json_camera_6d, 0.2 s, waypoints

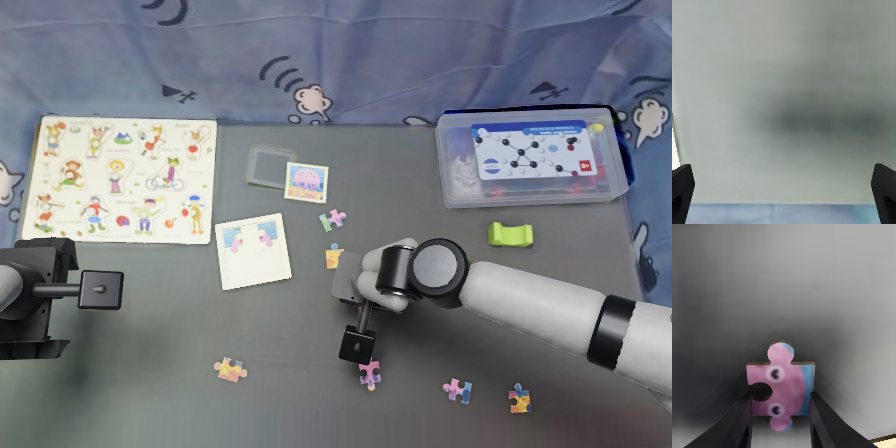R 47 103 733, -2 27 96, -97 -23 5, 27. L -343 101 598, -1 28 96, 3 96 -28, 89. Camera 743, 1 -29 -96
{"right": {"position": [0.047, 0.103, 0.733], "rotation": [-0.237, 0.933, -0.270, -0.971, -0.232, 0.051], "gripper": 0.027}, "left": {"position": [-0.343, 0.101, 0.598], "rotation": [0.999, -0.028, 0.021, 0.033, 0.958, -0.284], "gripper": 0.089}}

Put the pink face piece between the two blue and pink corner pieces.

{"right": {"position": [0.048, 0.104, 0.717], "rotation": [-0.244, 0.929, -0.278, -0.970, -0.239, 0.051], "gripper": 0.022}, "left": {"position": [-0.343, 0.101, 0.598], "rotation": [0.999, -0.026, 0.023, 0.032, 0.957, -0.288], "gripper": 0.089}}
